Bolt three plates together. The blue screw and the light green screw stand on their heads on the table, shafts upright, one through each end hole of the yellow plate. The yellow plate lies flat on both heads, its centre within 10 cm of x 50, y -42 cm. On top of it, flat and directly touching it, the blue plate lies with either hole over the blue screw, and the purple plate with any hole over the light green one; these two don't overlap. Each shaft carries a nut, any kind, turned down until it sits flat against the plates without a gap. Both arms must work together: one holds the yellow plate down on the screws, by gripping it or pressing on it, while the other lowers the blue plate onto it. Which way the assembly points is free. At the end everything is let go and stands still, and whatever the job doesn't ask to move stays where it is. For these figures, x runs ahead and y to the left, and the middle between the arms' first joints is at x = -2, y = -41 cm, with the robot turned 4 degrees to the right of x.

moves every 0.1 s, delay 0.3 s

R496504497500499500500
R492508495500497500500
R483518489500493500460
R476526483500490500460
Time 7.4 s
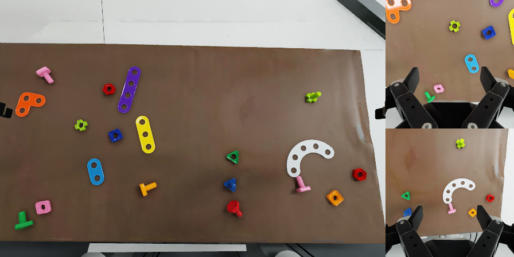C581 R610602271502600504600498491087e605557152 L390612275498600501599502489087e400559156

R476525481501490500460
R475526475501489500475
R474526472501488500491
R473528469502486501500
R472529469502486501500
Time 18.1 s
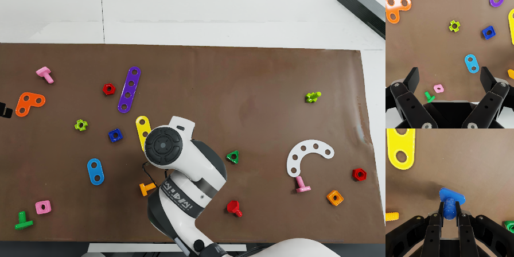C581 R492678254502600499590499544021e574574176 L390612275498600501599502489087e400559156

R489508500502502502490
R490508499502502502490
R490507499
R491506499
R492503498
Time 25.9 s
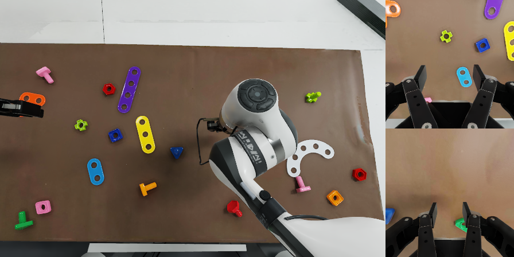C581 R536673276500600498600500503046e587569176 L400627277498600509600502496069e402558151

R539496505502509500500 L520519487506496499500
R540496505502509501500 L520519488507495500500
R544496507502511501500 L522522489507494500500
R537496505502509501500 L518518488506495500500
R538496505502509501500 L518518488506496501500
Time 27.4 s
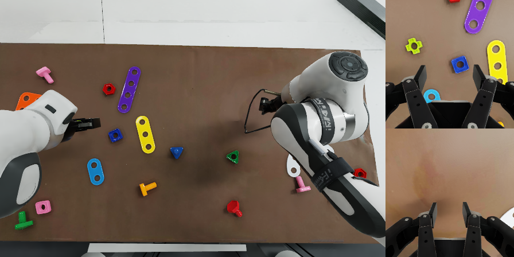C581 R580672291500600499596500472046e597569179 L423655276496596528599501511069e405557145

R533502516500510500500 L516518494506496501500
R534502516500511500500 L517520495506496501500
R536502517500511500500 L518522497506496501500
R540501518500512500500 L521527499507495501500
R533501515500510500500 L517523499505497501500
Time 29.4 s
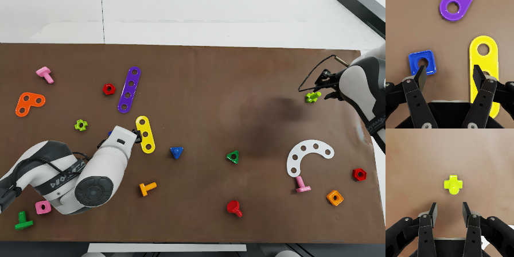C581 R626674310500600500579500439046e608581194 L442683272487588546597501526069e408560159

R510507503500506500500 L501505506
R509508503500505500500 L501506506503499500500
R507506502500505500500 L501504506
R506503502500504500500 L502503506
R505501502500504499500 L502501507
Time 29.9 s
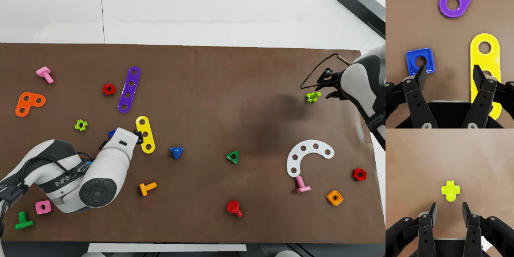C581 R629676311499600500578500437046e609583196 L442685272486587547596501527069e408561160

R505500502500504499500 L502500507
R505500501500504499500 L502500507
R505500501500503499500 L502500507
R505501500 L501500506
R504501500 L501501505
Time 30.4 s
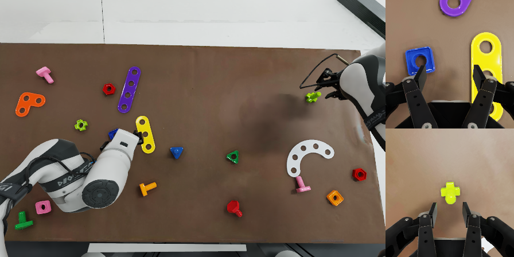C581 R629677312500600500576500435046e609584197 L442686272485587548596501527069e408561161

R503500500 L501501503
R501500500
hold
hold
hold
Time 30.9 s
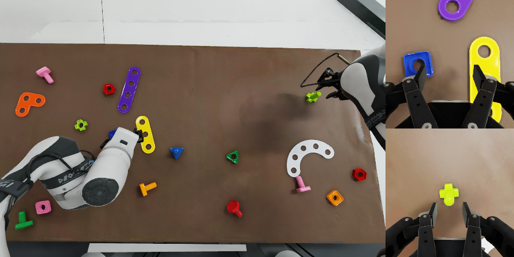C581 R630677312500600500575500434046e609585197 L442686274486586548596500528069e408561162

L499498499
L498498499
L498499499
L499499499
L499498499
hold
L506499499
L512499500
L526499501
L538500502
L533501502
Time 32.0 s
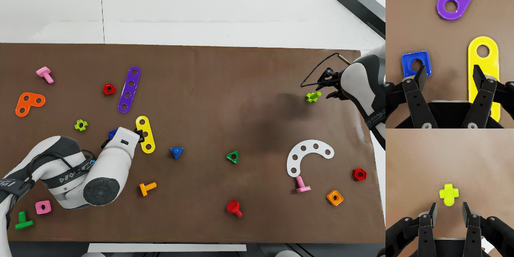C581 R630677312500600500575500434046e609585197 L444686274486586549596500527069e409562162

L530510503
L525519503
R500503500 L516522503
R499506501 L510523503
R499513501 L505519504
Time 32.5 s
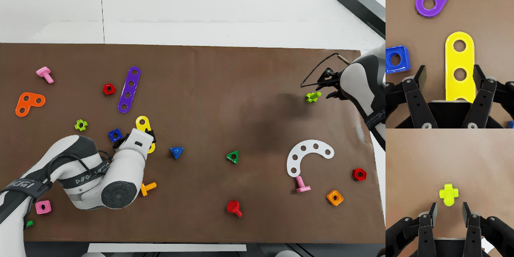C581 R630677312500600500575500434046e609585197 L455686273487586550596500527069e411563165

R499517501 L503514504
R500517502 L502510503
R500516502 L501509503
R500514502 L501509502
R500510501 L501508502
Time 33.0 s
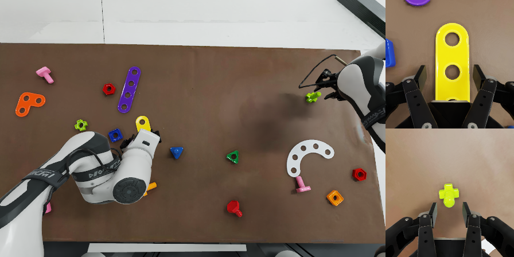C581 R630680312500600499576499435046e609586198 L456692274487586549596500527069e412565169

R500509501 L501509503
R500509500 L501511503
R499508500 L501510503
R499508500 L501511503
R499508500 L502511503
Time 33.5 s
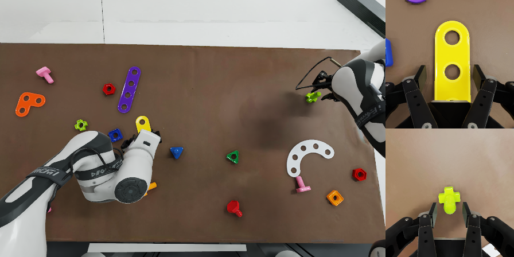C581 R630684312501600499576499435046e609587199 L456693274486586549596500527069e412565170

R500507500 L502509502
R500505500 L502509502
R500504500 L502509501
R500503500 L502509501
R500503500502501501460 L502509501
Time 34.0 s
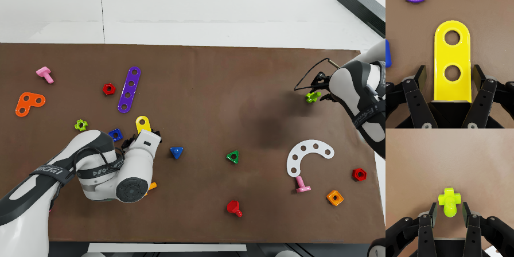C581 R630686312501600499576499435046e609588199 L456694274486586549596500527070e412566171

R500503500502501501460 L501509501
R499502499501501501460 L501509501
R499500498501501501470 L501509500
R499499498500501501479 L500509500
R499499498500501501479 L500509499
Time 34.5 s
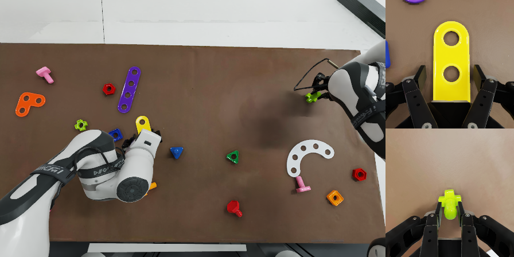C581 R630687312501600500576499434021e609588199 L457694274486586550596500527070e413566171

R499499498500500501479 L500509499
R498499498 L500509499
R498499498 L500509499
R498499498 L500509499
R498499498 L500509499
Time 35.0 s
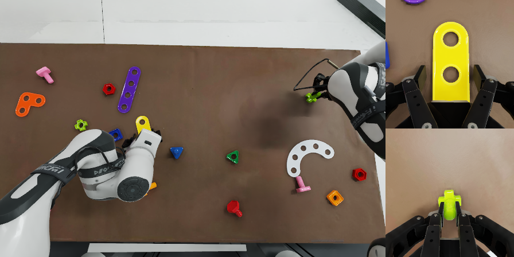C581 R630687312501600500575499434021e609588199 L457694275486586550596500527070e413566171

R498499498 L500509499
R499499498 L500509499
L500509499
L500509499
L500509499
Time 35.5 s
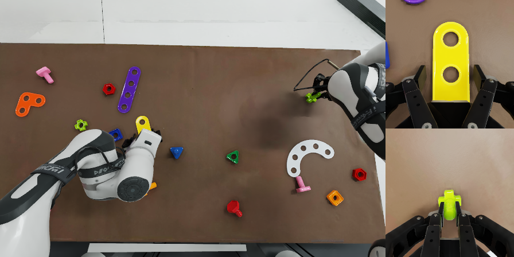C581 R630687312501600500575500434021e609587199 L457694275486586550596500527070e413566171

L500509499
L500509499
L500509499
L500509499
L500509499
L500509499
L500509499
L500509499
L500509499
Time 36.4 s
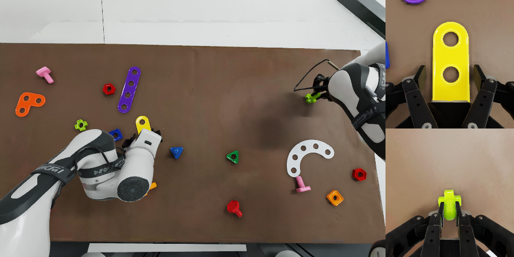C581 R630687312500600500575500434021e609587199 L457694275486586550596500527070e413566171

R500493501 L500506499
R499486501 L500502499
R489476497500496500490 L500502499498499500494
R480468494501492500490 L500501499498499500494
R477469493501491500490 L500501499498499500494
R469478488500490499490 L500502497498499500493
R464489483500489498490 L500502497498499500494
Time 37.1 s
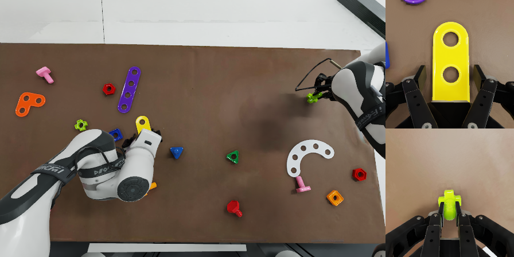C581 R628681311499600500577501437021e609585197 L457694275486586550596500527065e413566171

R460497480499488497490 L500501497498499500494
R470501483500491497490 L500502496
R472502484501491496490 L500503495498500500494
R472502484501490496490 L500502495498501500494
R468502482501489495490 L500502496498501500494
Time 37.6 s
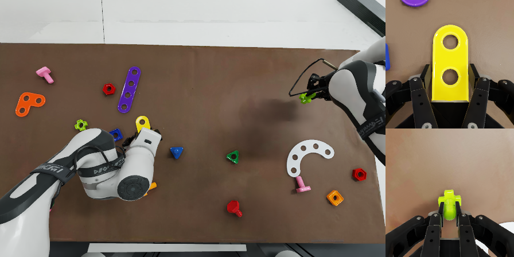C581 R611675306496600499585503448021e605578191 L457693276486586549596500528058e413566171

R476501486502491495490 L500503495
R475501486502490495490 L499503496499501500460
R473501485502489495490 L499503496499501500460
R468501484502488495490 L499503496499501500460
R476500488502491495490 L499503496
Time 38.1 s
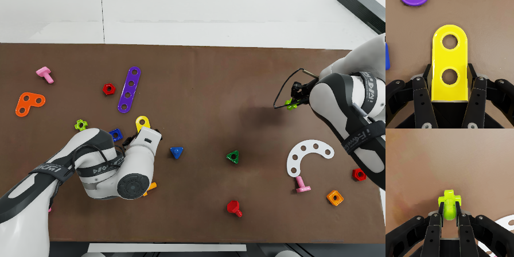C581 R599675301496600498590503457021e602575187 L457693275486586548596500528052e413566171

R475500488503491495490 L499503496
R473500488503490496490 L499503496
R468501486503488496490 L499503496
R476500489503491496490 L499503496
R475500489503490495490 L499503496
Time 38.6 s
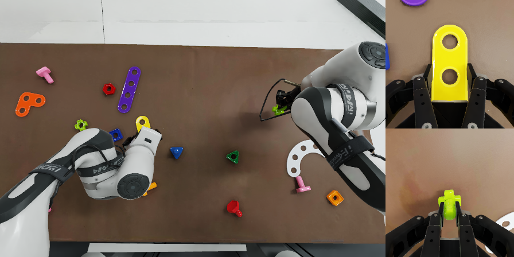C581 R584675294496600498595503470021e598571183 L457693275486586548596500528051e413566171

R473500488503490495490 L499503496
R468500487503488496490 L499503496
R476500491503491496490 L499503496
R475500490503490496490 L499503496
R474500490503490496490 L499503496
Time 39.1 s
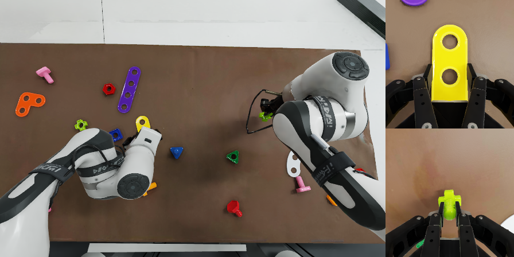C581 R570675288496600497598503482021e596569180 L457693275486586548596500528051e413566171

R468500489503488496490 L499503496
R476500492503491496490 L499503496
R474500492504491496490 L499503496
R472500491504490496490 L499503496
R467500489504488496490 L499503496
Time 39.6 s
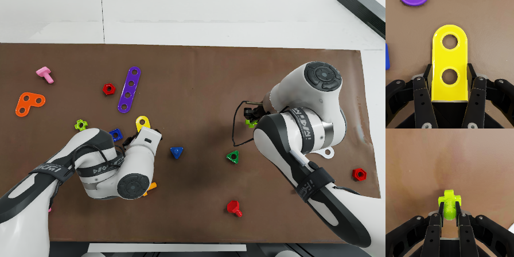C581 R558675283496600497600503493021e593568177 L457693275486586548596500528051e413566171

R475500493504490496490 L499503496
R474500493504490497490 L499503496
R472500493504490497490 L499503496
R467500491504489497490 L499503496
R475500494504491497490 L499503496
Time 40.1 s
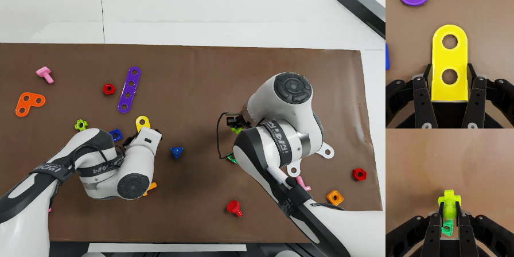C581 R545675277497600497600503505021e590568176 L457693275486586548596500528051e413566171

R473500494504491497490 L499503496
R471500494504490497490 L499503496
R466500493504488497490 L499503496
R473500497504491497490 L499503496
R470503497504490497490 L499503496
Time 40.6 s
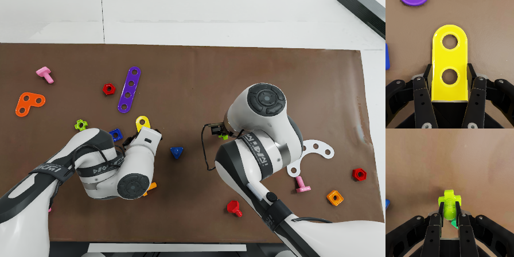C581 R531675270497600497598503519021e587568174 L457693275486586548596500528051e413566171

R470505499504490497490 L499503496
R468507500504490498490 L499503496
R474507504504492498490 L499503496
R479514509504493498490 L499503496
R484519512504494498490 L499503496
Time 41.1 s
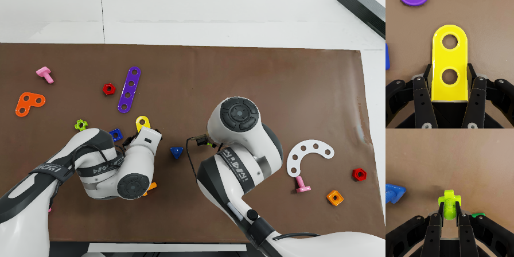C581 R520675264498600497595503530021e584568173 L457693275486586548596500528051e413566171

R487522514503494498490 L499503496
R488522514503495498490 L499503496
R490520514503496498490 L499503496
R492517515504496498490 L499503496
R494516516504497498490 L499503496
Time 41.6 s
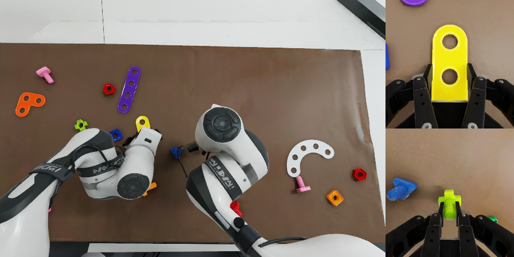C581 R515679261498600497593503537021e582569174 L457693275486586548596500528051e413566171

R495513515504497498490 L499503496
R495514515503498498490 L499503496
R496515514503498498490 L499503496
R496513514503499498490 L499503496
R495511515504499498490 L499503496
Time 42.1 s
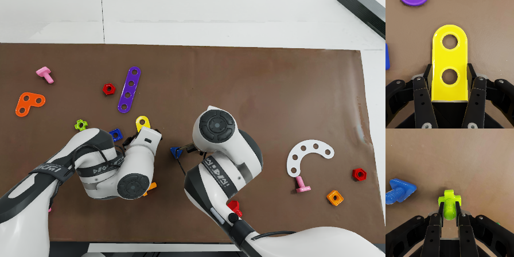C581 R514682262498600497592503539021e581571176 L457693275486586548596500528051e413566171

R496509515504499498490 L499503496
R496508514504499498490 L499503496
R496507514504499498490 L499503496
R496507514504499498490 L499503496
R495507512 L499503496
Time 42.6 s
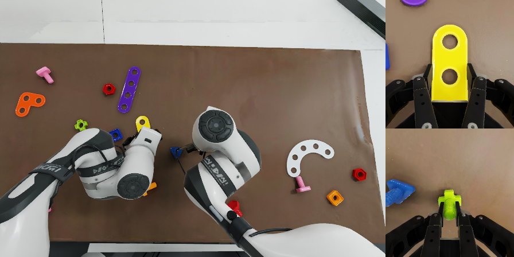C581 R514684262498600497592503540021e581571177 L457693275486586548596500528051e413566171

R496505509 L499503496
R497503506 L499503496
R499500503 L499503496
R501498501 L499503496
R502497500 L499503496
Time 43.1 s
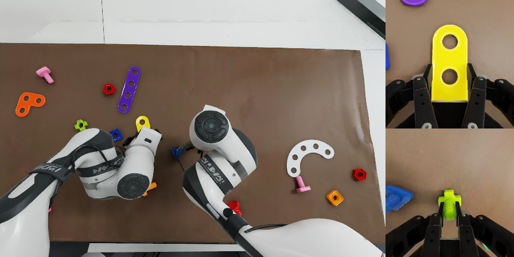C581 R512686265500600500591500541021e580573178 L457693275486586548596500528051e413566171

R502498499 L499503496
R503498498 L499503496
R503499498 L499503496
R502499498 L499503496
R502499497 L499503496
R502499497 L499503496
R502499497 L499503496
R502499497 L499503496
R502499497 L499503496
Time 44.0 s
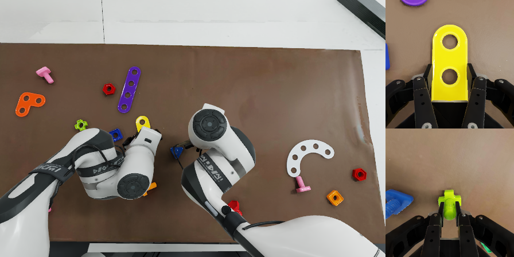C581 R513686266500600500592500540021e579573178 L457693275486586548596500528051e413566171

R502499497 L499503496
R502499498 L499503496
R502498498 L499503496
R502498498 L499503496
R501498498 L499503496
L499503496
L499503496
L499503496
L499503496
R499502501 L499503496
R499503501 L499503496
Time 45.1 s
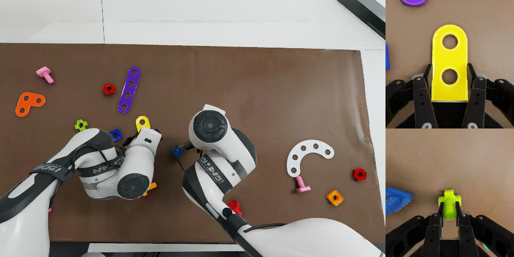C581 R513686265500600500591500540021e580573178 L457693275486586548596500528051e413566171

R499504501 L499503496
R499505501 L499503496
R499504501500500500525 L499503496
R499503502500500501525 L499503496
R498503503500500501525 L499503496
R498502503500500501518 L499503496
R498502503 L499503496
R498502503 L499503496
R498502503 L499503496
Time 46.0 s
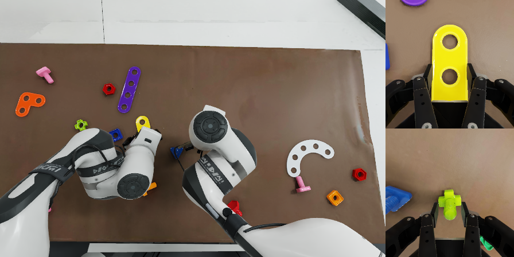C581 R513686265501600500592500540046e580573178 L457693275486586548596500528051e413566171

R497502502 L499503496
R497502502 L499503496
R498503502 L499503496
R498503501 L499503496
R498503501 L499503496
R498496501 L499503496
R499488501 L499503496
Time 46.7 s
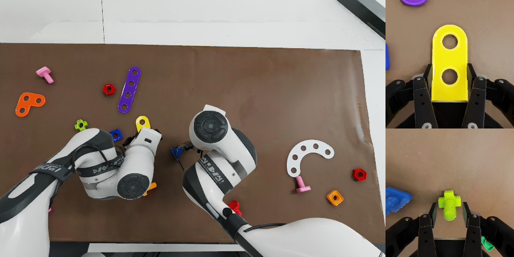C581 R513686265500600500592500540046e580573178 L457693275486586548596500528051e413566171

R501475502501497501500 L499503496
R504464502501494501500 L499503496
R508463501503487502524 L499503496
R512466498505481503524 L499503496
R514473496506477504524 L499503496
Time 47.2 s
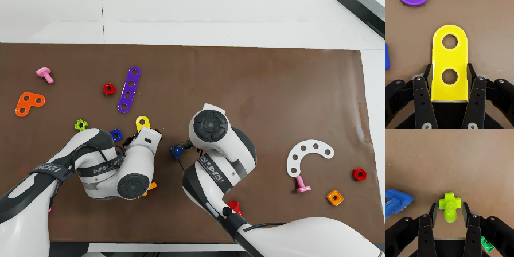C581 R512684267499600502591500542046e580572177 L457693275486586548596500528051e413566171

R515479494506475505511 L499503496
R517484492506475506500 L499503496
R517486492506475507500 L499503496
R518487492506475507500 L499503496
R518488492506475508500 L499503496
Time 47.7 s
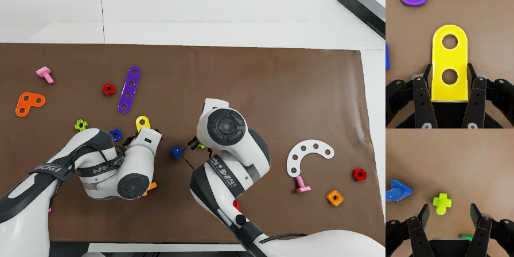C581 R516675271492599510574500567070e585568173 L457693275486586548596500528051e413566171

R518489493505475508500 L499503496
R518490493505474508500 L499503496
R518491494505474508500 L499503496
R517492494504475508500 L499503496
R516493494504475509500 L499503496
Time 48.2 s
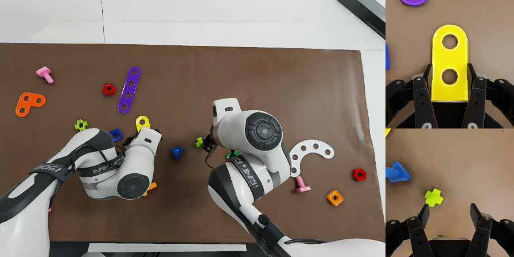C581 R521673273479597512552501586070e590565170 L457693275486586548596500528051e413566171

R515493495503475509500 L499503496
R514493495503475509500 L499503496
R513493495502474509500 L499503496
R512493494501474510500 L499503496
R510493496500474511500 L499503496
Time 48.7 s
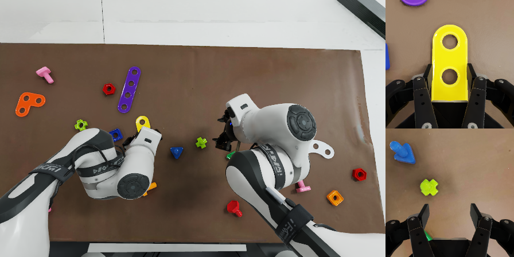C581 R528673275464593507519500598070e595564170 L457693275486586548596500528051e413566171

R509493499499474511500 L499503496
R506493502498475511500 L499503496
R500495503498481509500 L499503496
R497497504498483509500 L499503496
R495497503497484509500 L499503496
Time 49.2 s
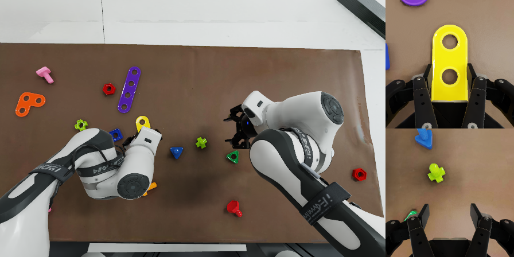C581 R536672274455589495488500599070e598565173 L457693275486586548596500528051e413566171

R496497502497484509500 L499503496
R497496503497484509500 L499503496
R498496503497485509500 L499503496
R497496503497487508500 L499503496
R496496502498490507500 L499503496
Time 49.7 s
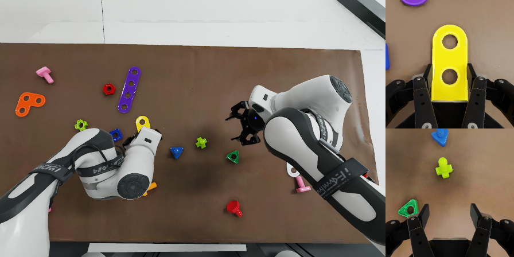C581 R538673275451586484470501595070e601568179 L457693275486586548596500528051e413566171

R494496501498493505500 L499503496
R493495499499495504500 L499503496
R493495498499496503500 L499503496
R494494497499497503500 L499503496
R495494497499497503500 L499503496
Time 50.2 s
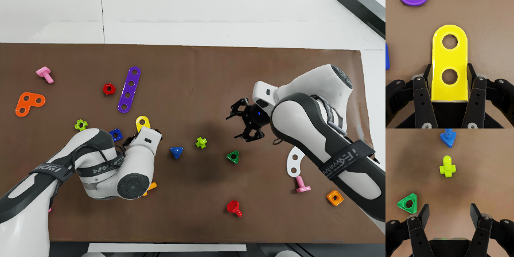C581 R539674276449583479462500593070e602571182 L457693275486586548596500528051e413566171

R497495499499498502500 L499503496
R498497500 L499503496
L499503496
L499503496
L499503496
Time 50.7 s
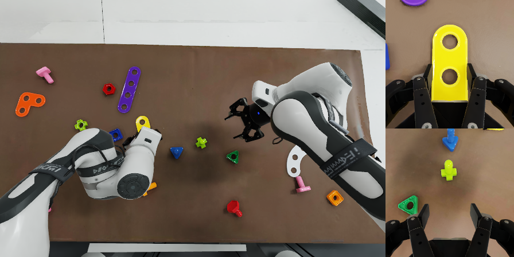C581 R538672276448582477460500592070e603571183 L457693275486586548596500528051e413566171

L499503496
L499503496
L499503496
L499503496
L499497496
